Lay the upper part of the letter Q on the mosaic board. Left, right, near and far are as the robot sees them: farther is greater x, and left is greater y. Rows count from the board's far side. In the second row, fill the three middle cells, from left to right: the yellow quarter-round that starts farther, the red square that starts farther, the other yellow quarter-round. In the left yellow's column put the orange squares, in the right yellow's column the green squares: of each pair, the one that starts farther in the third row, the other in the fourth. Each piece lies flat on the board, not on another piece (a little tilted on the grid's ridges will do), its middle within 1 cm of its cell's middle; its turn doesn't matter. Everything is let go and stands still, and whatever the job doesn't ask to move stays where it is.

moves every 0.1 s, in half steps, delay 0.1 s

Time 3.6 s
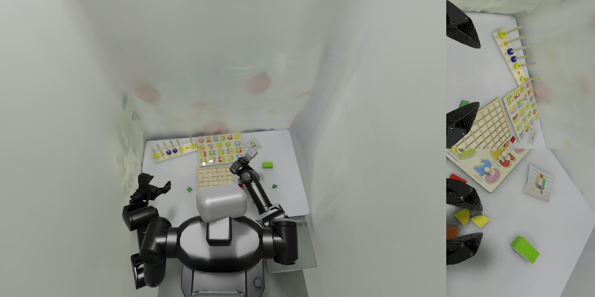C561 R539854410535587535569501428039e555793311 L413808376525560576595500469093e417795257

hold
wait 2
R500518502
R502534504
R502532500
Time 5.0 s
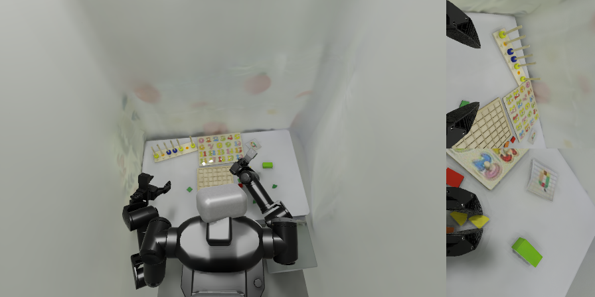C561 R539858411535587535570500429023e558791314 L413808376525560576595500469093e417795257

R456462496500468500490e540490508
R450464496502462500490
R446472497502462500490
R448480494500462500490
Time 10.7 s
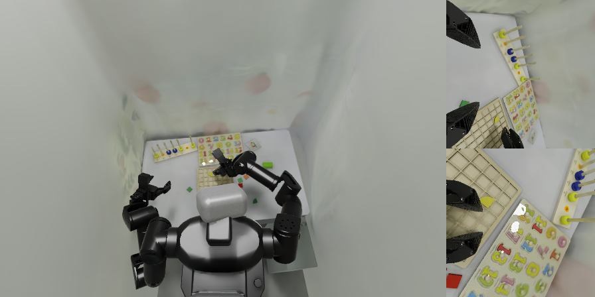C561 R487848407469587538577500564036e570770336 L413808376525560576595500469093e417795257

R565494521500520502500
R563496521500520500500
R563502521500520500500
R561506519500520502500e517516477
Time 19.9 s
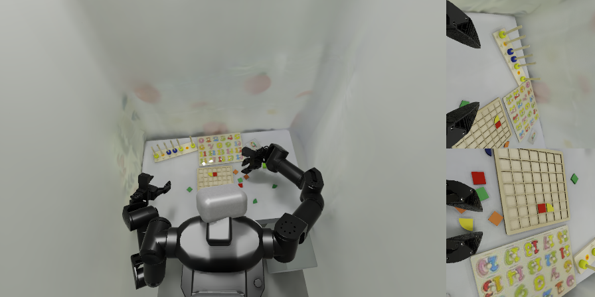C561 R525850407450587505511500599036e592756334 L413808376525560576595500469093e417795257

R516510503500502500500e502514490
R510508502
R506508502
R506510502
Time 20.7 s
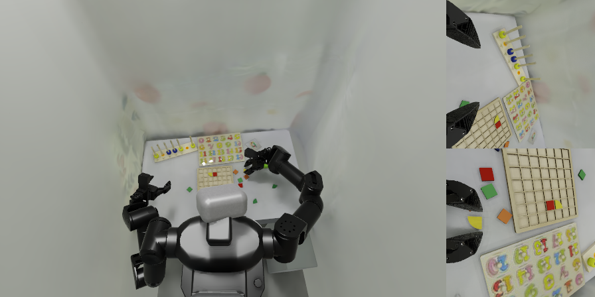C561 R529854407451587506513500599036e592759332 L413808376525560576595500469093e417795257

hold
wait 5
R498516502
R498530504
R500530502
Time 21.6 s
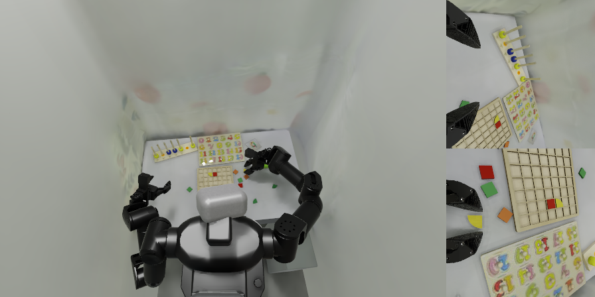C561 R529856408450586507513500599036e591760332 L413808376525560576595500469093e417795257

R502522500
R502512498500500498473
R502508496500500498473
R500504498500500498479
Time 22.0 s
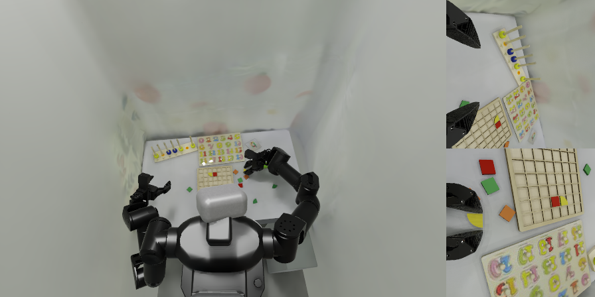C561 R529859408450586507514500599031e588761333 L413808376525560576595500469093e417795257

R500502498500500498487
R496488496500498498487
R492476496500498500487
R474464495500496500490
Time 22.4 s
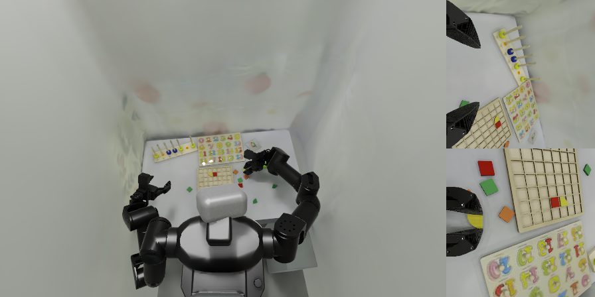C561 R528858408451587507514500599024e589761333 L413808376525560576595500469093e417795257

R458460494500494500490
R442464493500490500490
R438474493500490500490
R436482491500490500490
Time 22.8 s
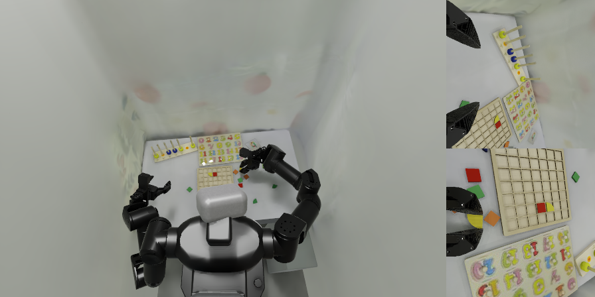C561 R520852406451587504510501600024e588759334 L413808376525560576595500469093e417795257

R435486489500490500490e472512509
R435492489500490500490e468516509
R431494489500490502490
R435500489500490500490
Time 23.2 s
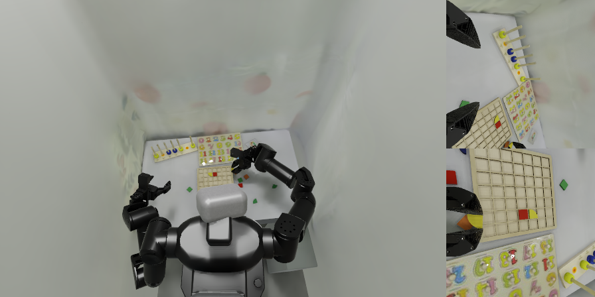C561 R507849405450587501503500600024e583760337 L413808376525560576595500469093e417795257

R440504491500492498490
R466504494
R470506495500494500490
R470510497
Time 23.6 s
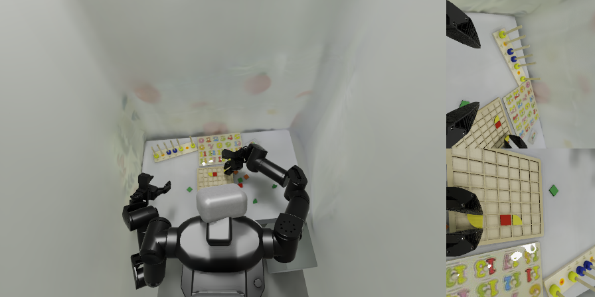C561 R496850403450587499498501600024e576762340 L413808376525560576595500469093e417795257

R462508494500494500490
R478506495
R486510497
R486510497500498498490
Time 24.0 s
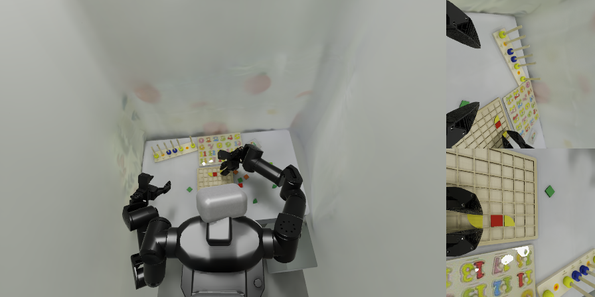C561 R491851402450586497496500600024e572763341 L413808376525560576595500469093e417795257

R484512495
R488510497500496500490
R492510496
R496510496
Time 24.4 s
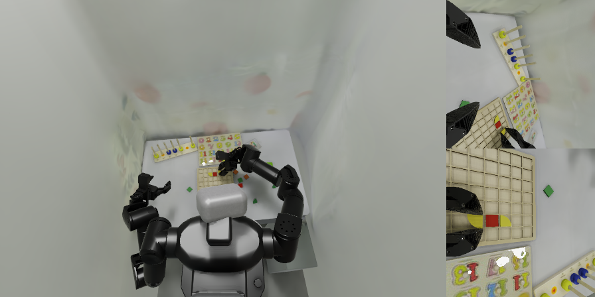C561 R488852402450586497494500600024e569763341 L413808376525560576595500469093e417795257

R496512496
R496514498
R496514498
R498508498
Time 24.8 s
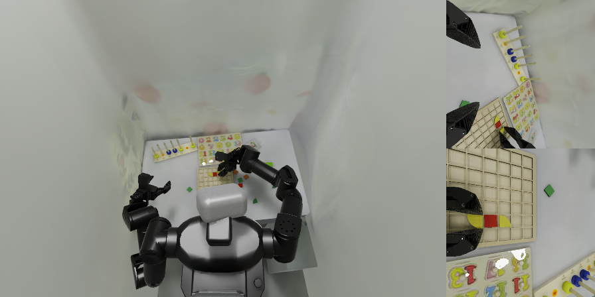C561 R487855402450586496494501600024e567764341 L413808376525560576595500469093e417795257

R500504498
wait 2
R500508498500494498504
R500512498500490498500
R502512500500494498507
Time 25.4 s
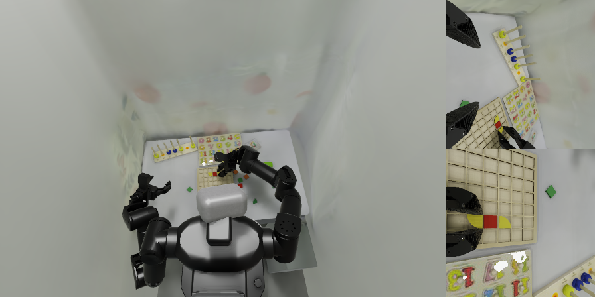C561 R486856401450586495491501600024e566765341 L413808376525560576595500469093e417795257

R502506502
R500502500500500500514
R500500500500500500514
R500500500500500500511
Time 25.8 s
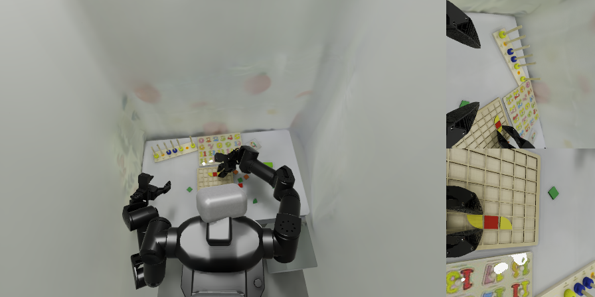C561 R487857401451587494490501599029e565765341 L413808376525560576595500469093e417795257

hold
hold
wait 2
R506486502500504500500
R510472502500508500500
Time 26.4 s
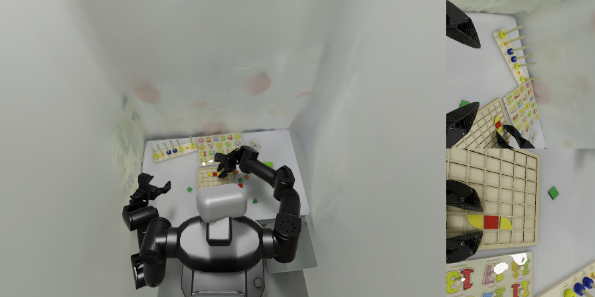C561 R487857401451587494490501600036e566765341 L413808376525560576595500469093e417795257

R524464505502522500500
R536462508502532502500
R544472502500534502500
R544482502500536502500
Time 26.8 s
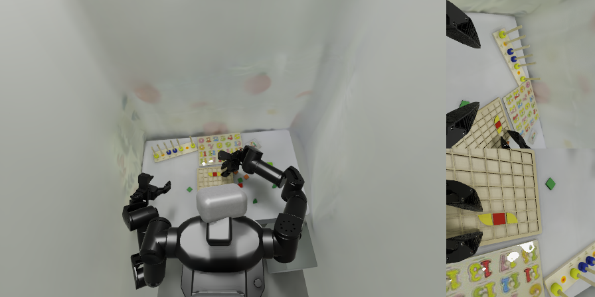C561 R493852402451587504508500600036e575764339 L413808376525560576595500469093e417795257

R540486500500536502500
R542490500500536502500
R542494502500534502500
R544498502500534502500
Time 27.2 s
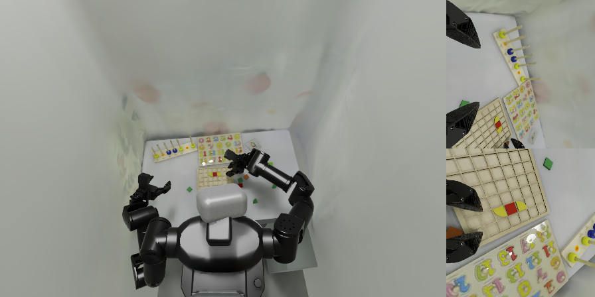C561 R503850403454587517534500594036e583766333 L413808376525560576595500469093e417795257

R542502502500534502500e514536459
R536504500498530502500e506536462
R524504499498524502500
R516504499500518502500
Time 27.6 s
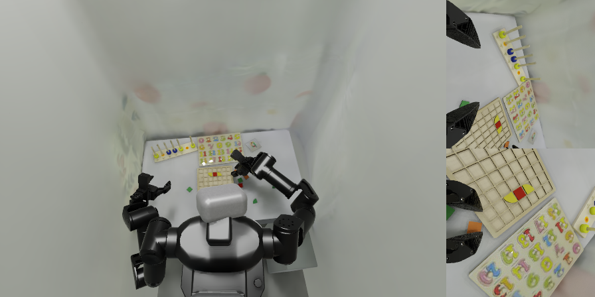C561 R512851404459587527555500584036e586772326 L413808376525560576595500469093e417795257

R514506501500514502500
R514508499500512500500
R512506499500510500500
hold
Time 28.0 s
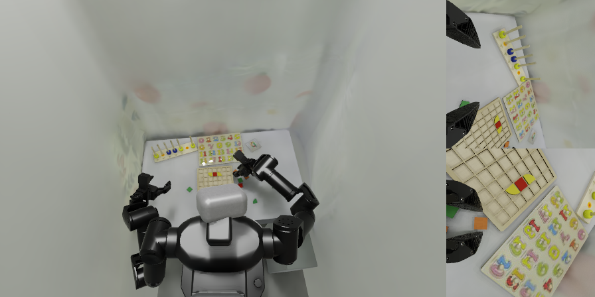C561 R515852405462587531563499578036e586774323 L413808376525560576595500469093e417795257

R502504500
R502506502500504502500
R504510500
R504510500500504500500
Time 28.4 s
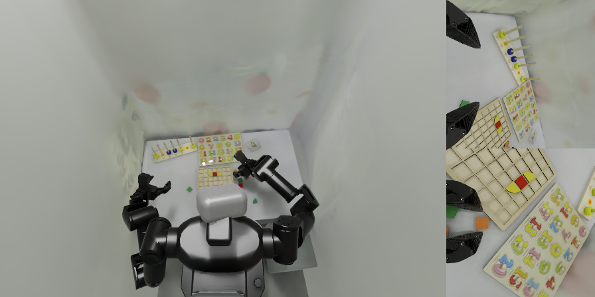C561 R516853404462587532565500576036e586775322 L413808376525560576595500469093e417795257

R504504502
R500502500
R500500500
hold
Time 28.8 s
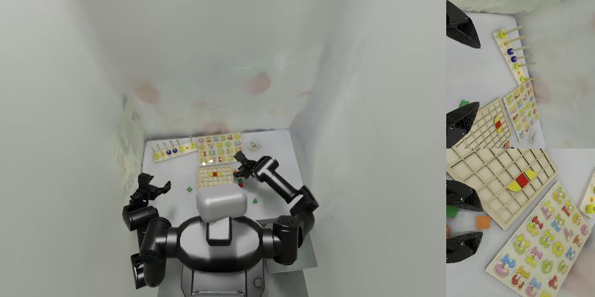C561 R516854404463587533566500575036e586776321 L413808376525560576595500469093e417795257

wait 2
R502516502
R504532506500502500500
R504532500
R500524496
R498512498498500500473
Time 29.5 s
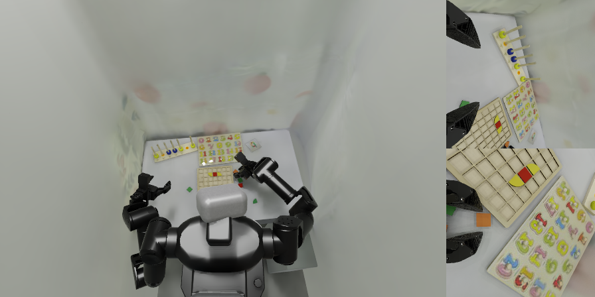C561 R517859406463587534567499574036e585777321 L413808376525560576595500469093e417795257

R498506496498500500473
R498500498500500500479
R500500498500500500487
R500492496500500500487
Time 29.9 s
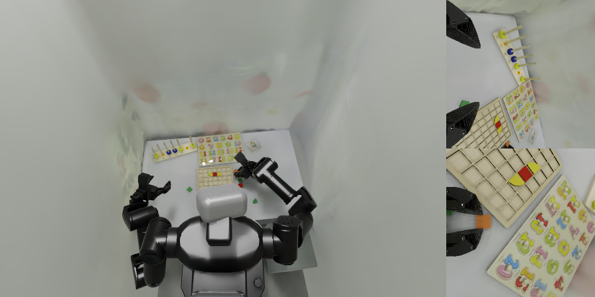C561 R517859406463587534567500574023e584777321 L413808376525560576595500469093e417795257

R502484496500500500487
R498472500
R494466500500504500490
R472458497500514502490
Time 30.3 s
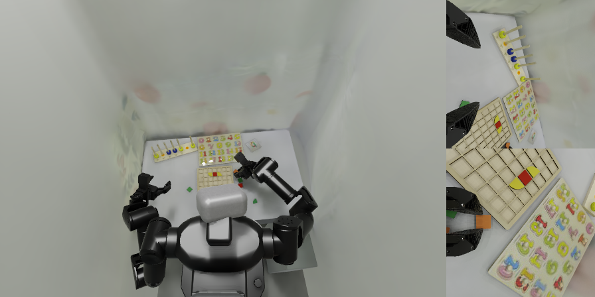C561 R517857404464587533567500574023e585777321 L413808376525560576595500469093e417795257

R452454494502524502490
R433464483502526504490
R431474481500528504490
R431484479500532504490
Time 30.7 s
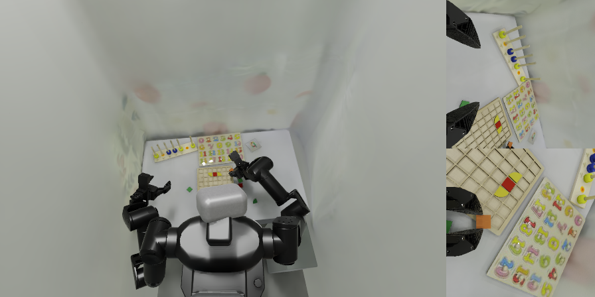C561 R508849403471587540579498561023e574784318 L413808376525560576595500469093e417795257

R429486479500532504490
R431496475498532504490
R433498479500532504490e404524460
R433504475498532504490e451510480
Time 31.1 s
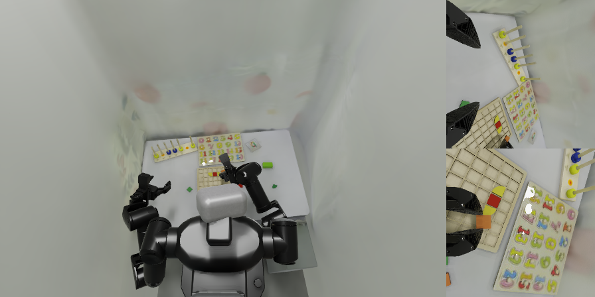C561 R495847399480586546591499541023e552793311 L413808376525560576595500469093e417795257

R435512475498532502490
R465512484498516498490
R463512484498512500490
R468512492500520500490e500496510
